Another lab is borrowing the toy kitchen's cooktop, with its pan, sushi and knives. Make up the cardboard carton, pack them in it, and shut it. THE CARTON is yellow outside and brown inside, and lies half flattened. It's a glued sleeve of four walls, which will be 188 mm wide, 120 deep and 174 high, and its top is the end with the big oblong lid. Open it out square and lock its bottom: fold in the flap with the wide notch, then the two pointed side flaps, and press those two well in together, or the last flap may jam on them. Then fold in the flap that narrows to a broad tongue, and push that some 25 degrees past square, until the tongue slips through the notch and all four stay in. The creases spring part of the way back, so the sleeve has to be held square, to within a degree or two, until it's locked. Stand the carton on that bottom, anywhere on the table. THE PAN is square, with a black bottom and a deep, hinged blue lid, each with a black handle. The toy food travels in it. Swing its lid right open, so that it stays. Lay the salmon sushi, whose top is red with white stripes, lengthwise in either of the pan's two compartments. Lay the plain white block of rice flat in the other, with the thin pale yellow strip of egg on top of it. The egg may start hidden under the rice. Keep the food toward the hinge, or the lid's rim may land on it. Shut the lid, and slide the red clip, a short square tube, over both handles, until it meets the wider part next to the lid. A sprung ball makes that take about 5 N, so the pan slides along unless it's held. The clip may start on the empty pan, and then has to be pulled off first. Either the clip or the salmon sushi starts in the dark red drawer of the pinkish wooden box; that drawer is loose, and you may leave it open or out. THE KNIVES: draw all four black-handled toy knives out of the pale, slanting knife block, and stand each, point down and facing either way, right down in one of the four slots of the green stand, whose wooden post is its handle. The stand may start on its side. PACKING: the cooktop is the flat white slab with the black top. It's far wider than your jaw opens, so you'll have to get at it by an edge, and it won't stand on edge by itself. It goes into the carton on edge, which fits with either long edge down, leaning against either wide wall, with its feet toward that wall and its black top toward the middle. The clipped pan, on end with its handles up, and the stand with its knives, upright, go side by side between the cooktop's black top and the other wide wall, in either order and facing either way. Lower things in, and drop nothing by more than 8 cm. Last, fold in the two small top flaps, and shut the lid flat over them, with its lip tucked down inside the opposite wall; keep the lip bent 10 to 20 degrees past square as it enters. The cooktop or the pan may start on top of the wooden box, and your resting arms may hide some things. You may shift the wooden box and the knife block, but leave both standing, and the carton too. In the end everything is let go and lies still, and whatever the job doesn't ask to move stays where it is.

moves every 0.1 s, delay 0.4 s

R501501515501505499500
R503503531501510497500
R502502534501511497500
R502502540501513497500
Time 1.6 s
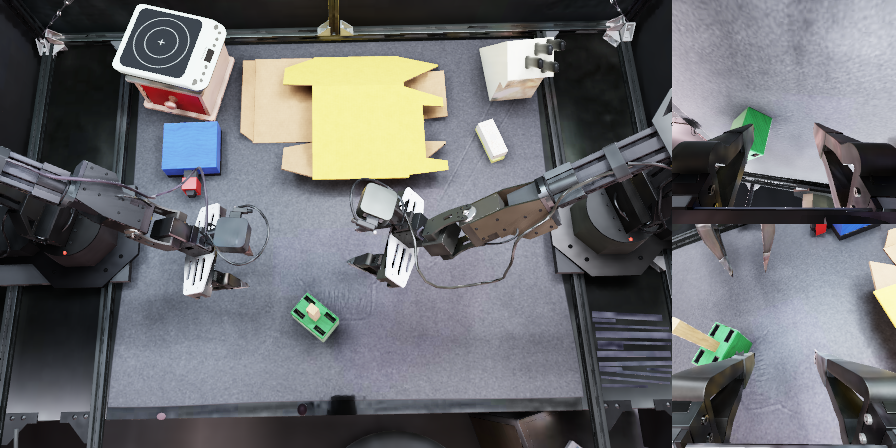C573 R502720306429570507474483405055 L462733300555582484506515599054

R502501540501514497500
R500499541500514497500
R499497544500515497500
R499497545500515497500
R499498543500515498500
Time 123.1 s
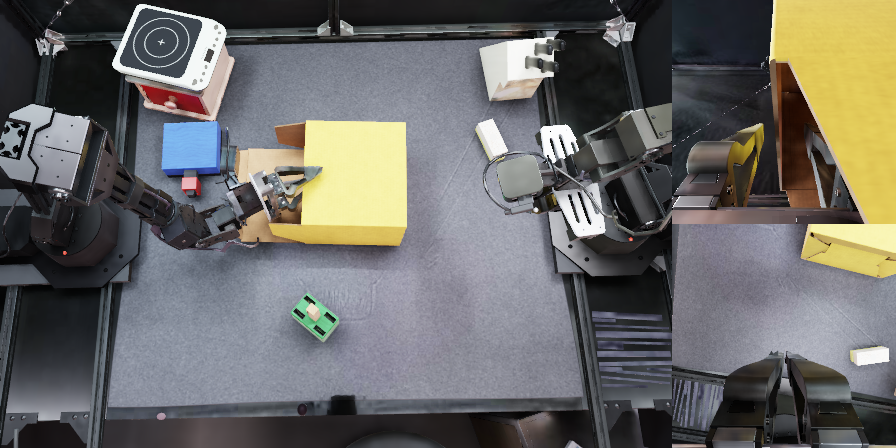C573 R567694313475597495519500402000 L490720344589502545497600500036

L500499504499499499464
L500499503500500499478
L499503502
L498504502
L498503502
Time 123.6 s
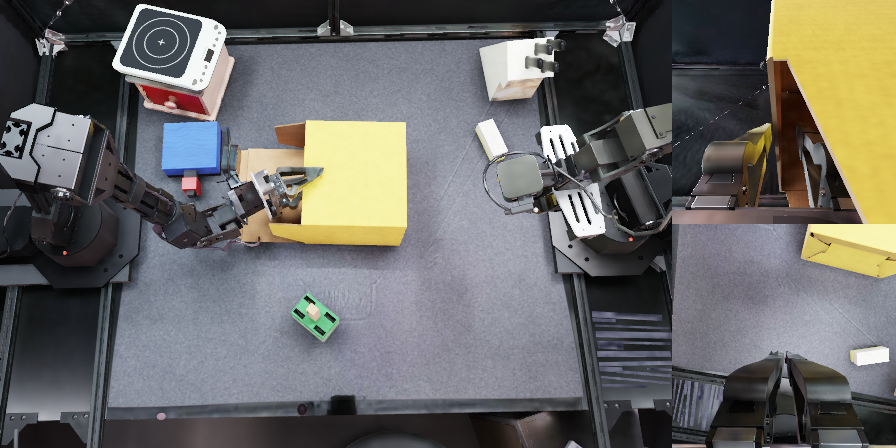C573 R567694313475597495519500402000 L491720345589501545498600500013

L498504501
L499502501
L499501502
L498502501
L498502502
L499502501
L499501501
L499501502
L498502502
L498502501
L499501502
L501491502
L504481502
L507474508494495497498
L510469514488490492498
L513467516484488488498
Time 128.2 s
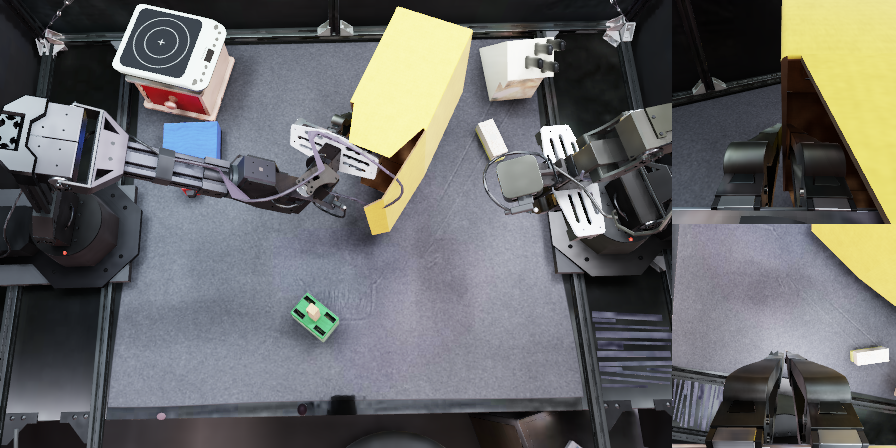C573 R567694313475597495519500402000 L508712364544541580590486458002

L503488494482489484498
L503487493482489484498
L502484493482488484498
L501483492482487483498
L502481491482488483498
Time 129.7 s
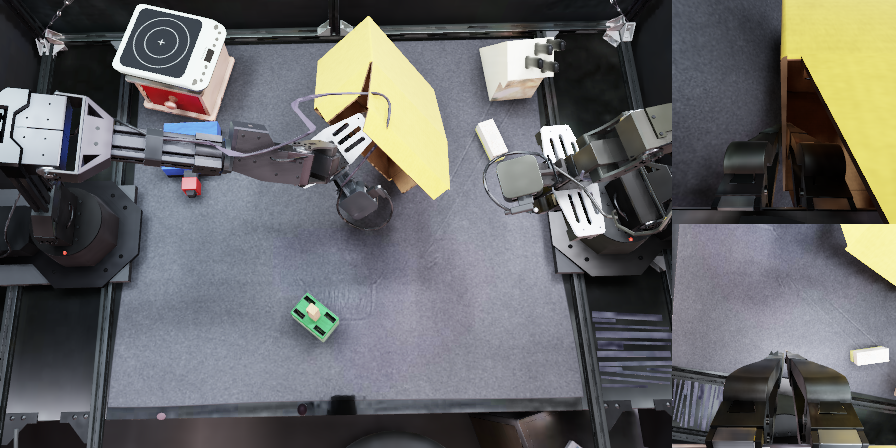C573 R567694313475597495519500402000 L505719354533577555572442538002

L499489479481487489498
L499490478480487490498
R496500505501502507500 L498491477480487490498
R491499510503505515500 L498491476480486491498
R489501513503507519500 L499489474480486491498
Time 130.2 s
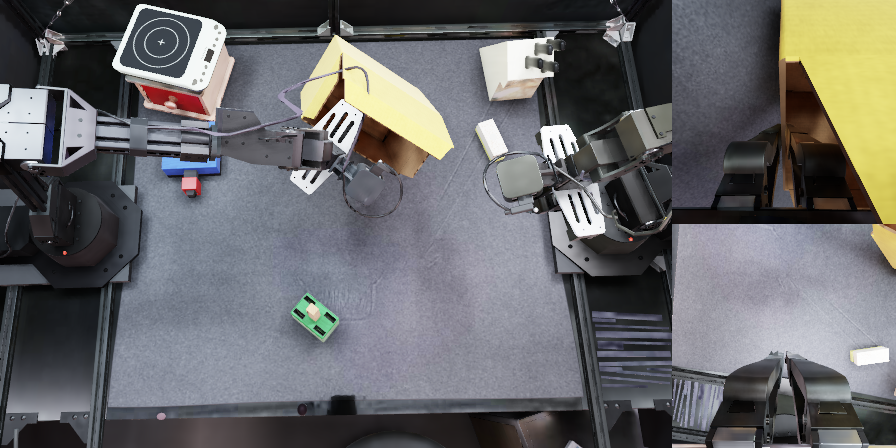C573 R567694313475597495519500402000 L504717350535584542552445566002

R488503514503506519500 L500488475480487491498
R487503514503506519500 L500488476480487491498
R487503515503506519500 L500487476480487492498
R487503515503506519500 L501486476480486492498
R486502516502506519500 L501483476481486492498
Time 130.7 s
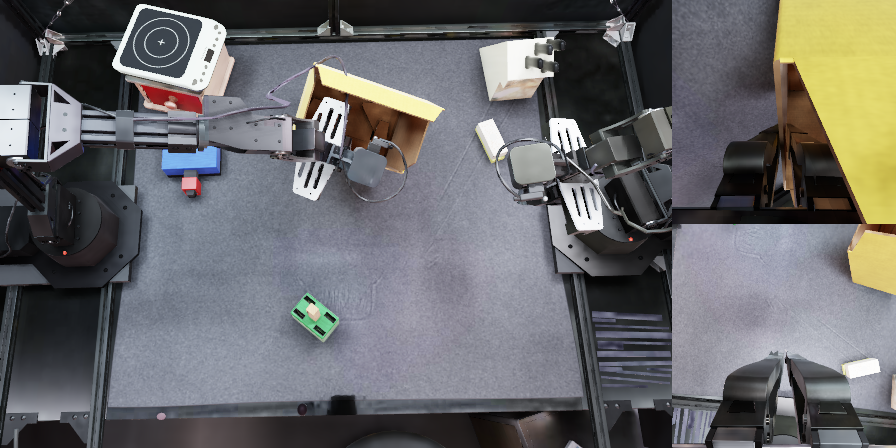C573 R563693317457590498512504401000 L503715344537589526530461587003

R484502517502506519500 L502485478481487491498
R484503519503507519500 L503485480481487491498
R483502522503508519500 L504490487488491492498
R482502522504508519500 L504494494494495494498
R479502526504508519500 L503498497498498495498
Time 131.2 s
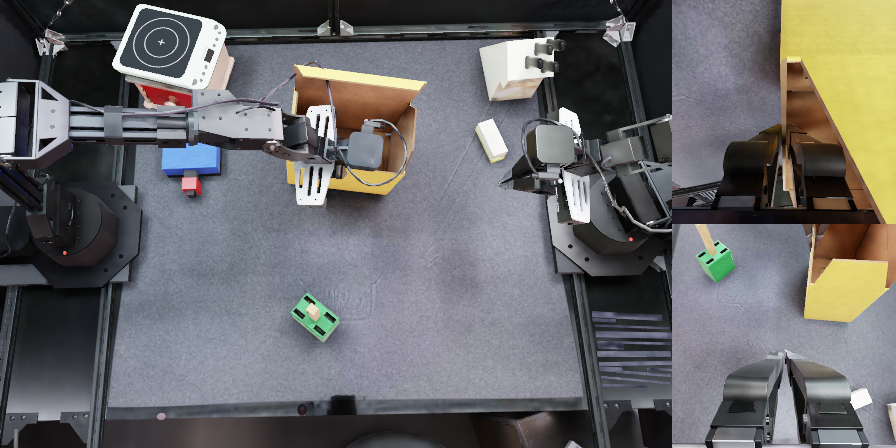C573 R556692323432573505501508400000 L503714336541591509508486599002

R477502527505506519500 L503501497499499496498
R475503532503506516500 L502500498
R473504533502505514500 L502498497
R475505530501504511500 L501498497
R475505527499502510500 L501498498
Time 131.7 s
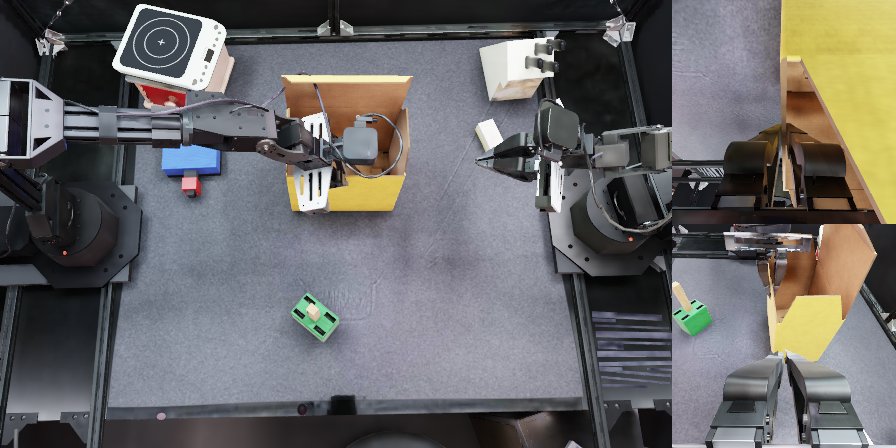C573 R546690332414548516486508401000 L504714333546589502498499600002

R484506515499501505500 L501498498
R493506506 L501498497
R499506499 L501497498
R500505499 L501498497
R500504499 L501498497
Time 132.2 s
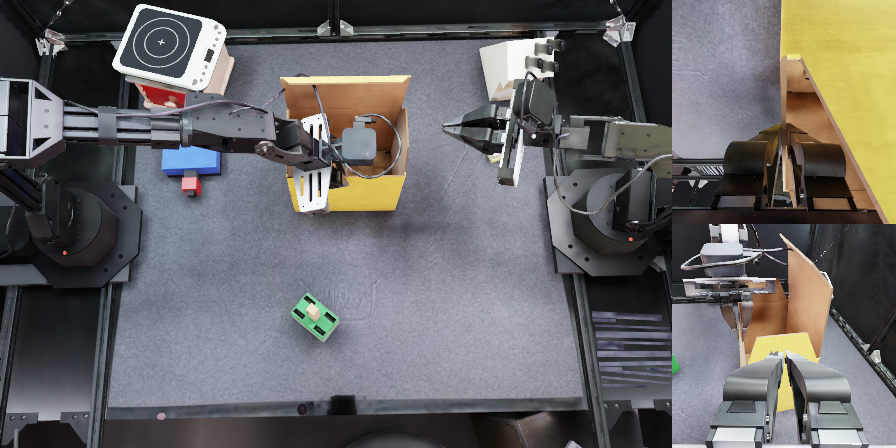C573 R534688345407529524477507403000 L504715333547588502498499600002

R500506499 L501498497
R500505499 L501498497
R500504499 L501497498
R501503499 L501498498
L500497498
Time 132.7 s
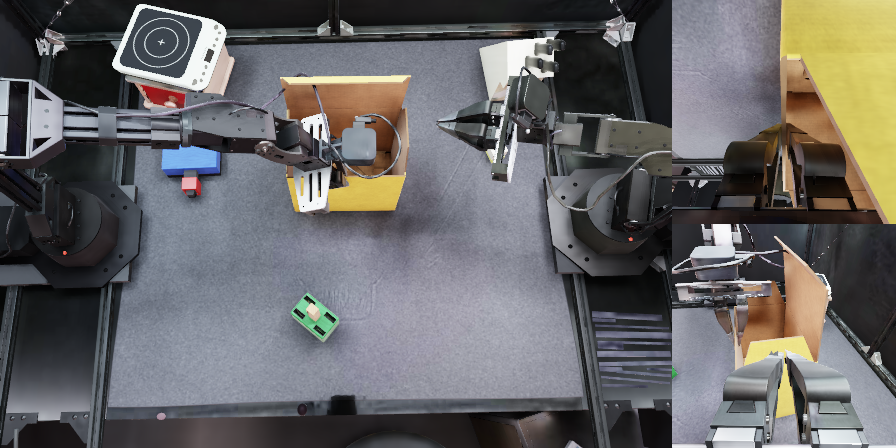C573 R533689346407528524477506403000 L504715333547588502498499600002

L500498499
L500498499
L501497499
hold
L501497499
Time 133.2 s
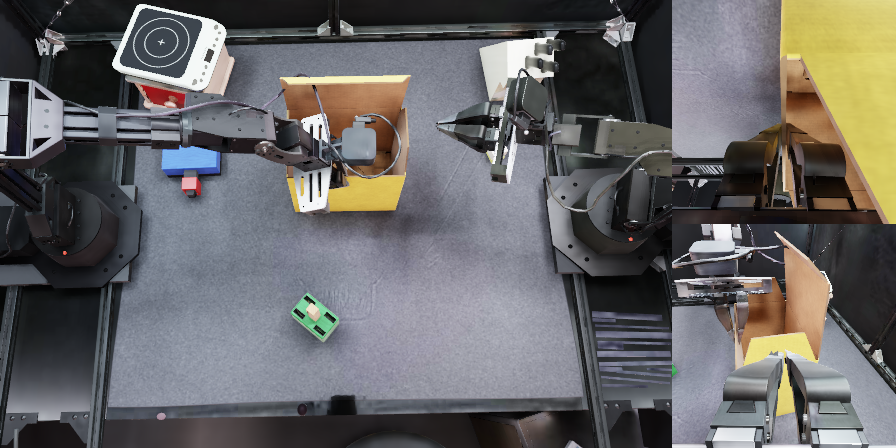C573 R533690346407529523477505403000 L504715333547588502498499600002

hold
L501498499
hold
L500498499
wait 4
L501498500
hold
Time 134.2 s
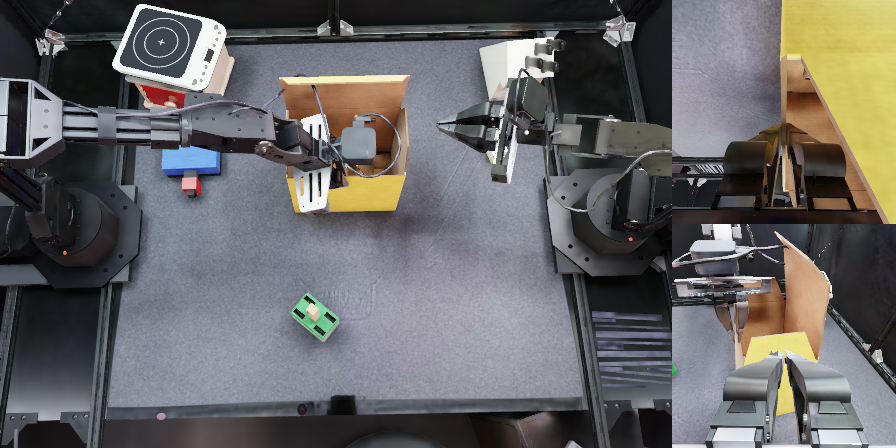C573 R533690346407529523477505403000 L504715332547588502497500600002

hold
R486499507498498502500 L501498500
R473498514497497504500 L501497502
R464495521497496505500 L502497502
R470493517499496505500 L502496501
R471491514499497504500 L502497502
R468489512499499503500 L502497503
R475487520 L502497503
R486485527 L502497503
R494485533 L502497503
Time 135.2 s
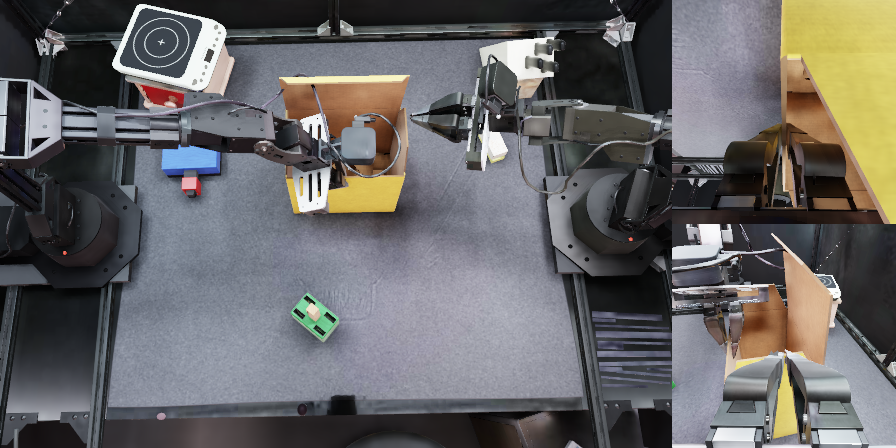C573 R523691350405527518482500402000 L504714332547589501497500600002

R498487536 L502498502
R499492536 L501499501
R500496536
R504493516
R509490497
